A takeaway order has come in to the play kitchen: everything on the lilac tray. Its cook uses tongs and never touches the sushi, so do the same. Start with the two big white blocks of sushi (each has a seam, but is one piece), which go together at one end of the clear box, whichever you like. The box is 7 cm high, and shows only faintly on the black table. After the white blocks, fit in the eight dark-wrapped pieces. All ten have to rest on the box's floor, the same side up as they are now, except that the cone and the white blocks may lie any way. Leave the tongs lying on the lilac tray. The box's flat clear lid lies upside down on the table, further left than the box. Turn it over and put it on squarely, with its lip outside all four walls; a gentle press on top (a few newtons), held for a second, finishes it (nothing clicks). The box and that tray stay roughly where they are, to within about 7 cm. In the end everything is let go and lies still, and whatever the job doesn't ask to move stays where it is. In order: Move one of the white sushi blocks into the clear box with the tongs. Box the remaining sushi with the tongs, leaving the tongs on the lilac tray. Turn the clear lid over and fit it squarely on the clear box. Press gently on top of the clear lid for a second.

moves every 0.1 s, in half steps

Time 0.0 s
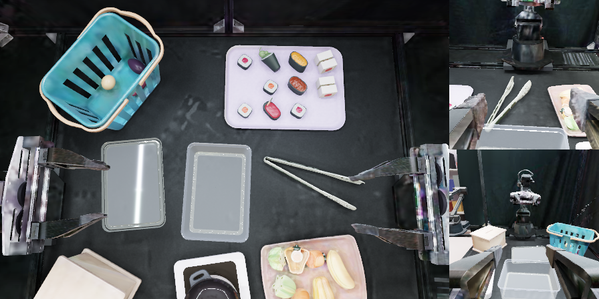C579 R539602249400501503497502400056 L457599253600499502502494400055

L503498503
L512494508502498504500
L525490517502494510500
L541476526504490514500
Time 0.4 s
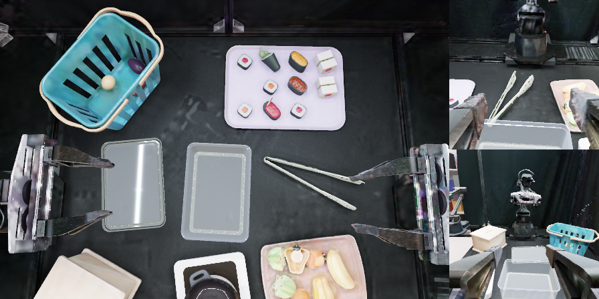C579 R539602249400501503497502400056 L458600254600503503503495400055

L556466533505490518500
L566464540506488521500
L576462550506488527500
L582462556506488529500
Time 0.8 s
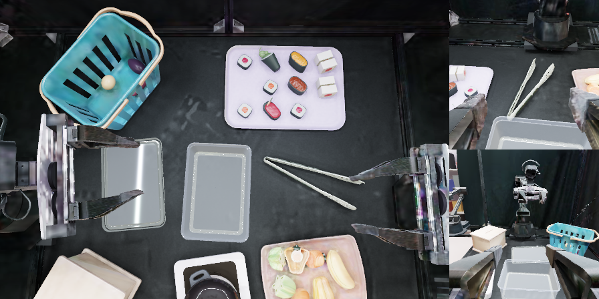C579 R539602249400501503497502400056 L471597262597520511511499401055

L588466564505490531500
L591468569504492532500
L591472575499492531500
L589478578498496533500
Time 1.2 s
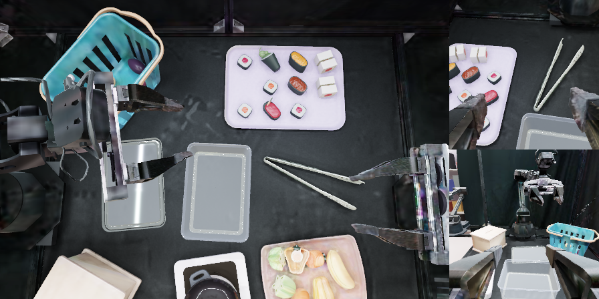C579 R539602249400501503497502400056 L486595274590541516516505401055

L586484581499498531500
L581488584496500531500
L574494583496504529500
L565498581495506527500
